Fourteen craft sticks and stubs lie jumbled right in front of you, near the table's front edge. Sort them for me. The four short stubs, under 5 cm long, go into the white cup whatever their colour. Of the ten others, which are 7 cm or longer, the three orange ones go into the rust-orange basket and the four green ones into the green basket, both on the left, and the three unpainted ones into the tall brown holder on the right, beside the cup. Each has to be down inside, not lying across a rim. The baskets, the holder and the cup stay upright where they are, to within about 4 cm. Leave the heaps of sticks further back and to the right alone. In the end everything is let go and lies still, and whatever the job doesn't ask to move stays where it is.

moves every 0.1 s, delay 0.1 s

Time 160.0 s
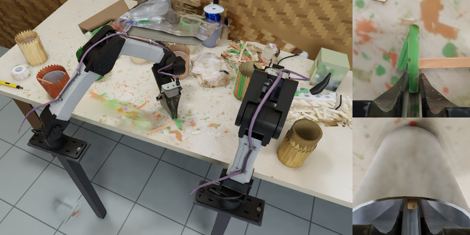C552 R565701389502600506590500457010 L498709414535552422409500460010

R501497503502500499507 L500467509508498493491
R502492505504500498500 L494455514510495493491
R502490505505500498500 L492452514510495493491
R503484507507500496500 L486450519510490494491
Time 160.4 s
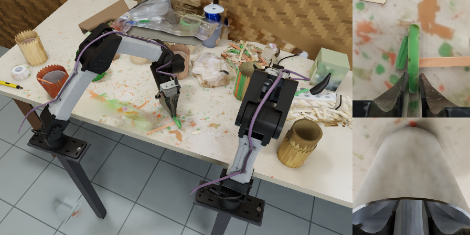C552 R565701389502600506590500457019 L497705414536554424409503460010

R503478508510500495500 L478457524510486497491
R504474509512500494500 L470461528510483499491
R504468509514500493500 L467456534512479499491
R503464509516500492500 L464453536513476500491
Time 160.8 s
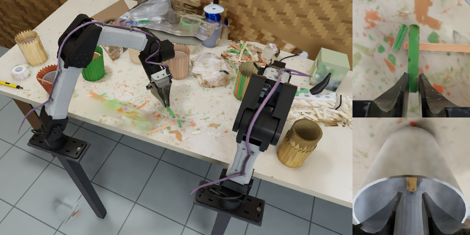C552 R566697390506599513590501457019 L490694418544559432414507450010

R503459508518500492500 L461453537514475501491
R502457507518500492500 L460455537514474502491
R494457505514505494500 L463462534512475503491
R487458505510510496500 L465468530511477504491
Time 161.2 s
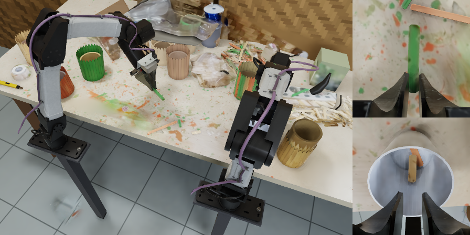C552 R567686392514595530590501456019 L478682428556567451427512433010

R480464506507513498500 L467472528510478504491
R476469508506514498500 L467474526510479504491
R475478506506515498500 L466473526510479504491
R476483505506517497500 L465472525509479504491
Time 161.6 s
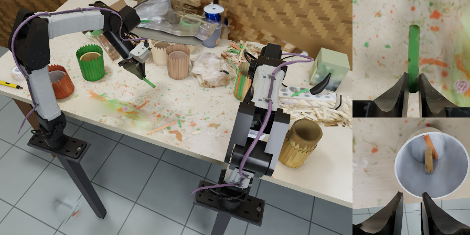C552 R560679394516593533586503450019 L469675436560574468440514421010

R476486506507518497500 L463473524509479505491
R477489507508519496500 L462473523508479506491
R478493506508519496500 L461472522508479506491
R479497505508520496500 L462470523508478506491
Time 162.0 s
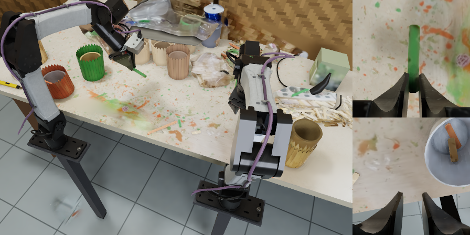C552 R550677396521592534580503440019 L460671443559579483455515412010

R480501504507520496505 L462467524509478505491
R481502505507520496505 L461466524509478505491
R481504506507521496500 L460467524509478506491
R482508505506521496500 L459469524509479506491
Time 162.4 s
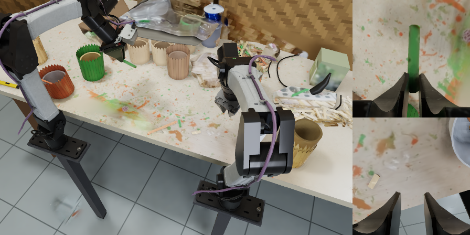C552 R542679398527590535572505430023 L451666450555583497471516406010

R482512504506520496500 L459470523509479506491
R483512505506520495500 L458471523509479507491
R483512506507520495500 L458472523508479507491
R484512507507520495500 L457473523508479507491
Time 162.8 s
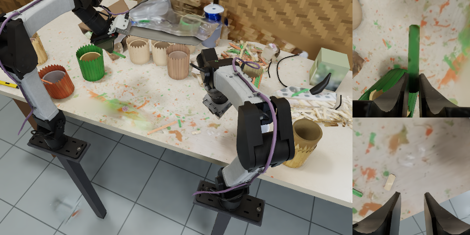C552 R533683399533589532561506421023 L441661457548587510487519403010

R484512507507519495500 L456478524507479507491
R485512507507519494500 L456483524506479508491
R485512507507518494500 L457488525505479508491
R485511507507518494500 L457491525504480508491
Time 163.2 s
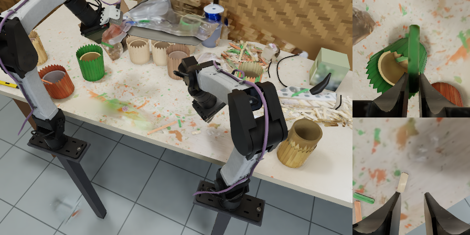C552 R526690400540587528548506413023 L430657465539590522503522403010

R485509508508517494505 L457494525504480508491
R486508509508516494505 L458496524505481508491
R492502508508512495500 L468495517505485506491
R495501507507510495500 L472496516506487505491
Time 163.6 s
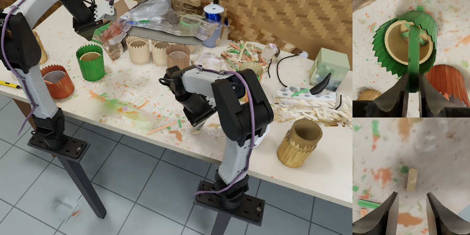C552 R520697401547585524536507407028 L419659471528592526517522404010

R496500506506509495500 L475497516506488504491
R494502506505507495500 L475499517506488504491
R495501505504506495500 L478500517506489504491
R497499504504504495500 L482500517507490503491
